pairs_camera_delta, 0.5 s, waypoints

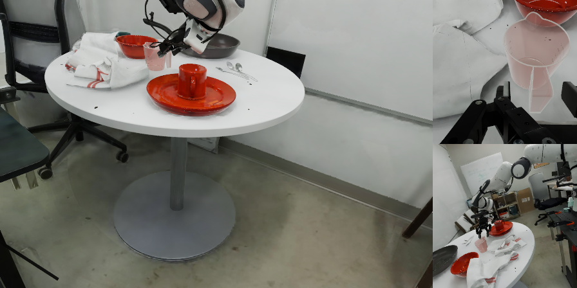R -167 -309 1008, -66 23 71, 64 -33 70, 59. Camera 361, 10 -84 -53

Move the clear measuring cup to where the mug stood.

position x=-2 y=+1 z=+5 rotation rx=+0.8 ry=+1.4 rz=-0.3 grip=-40
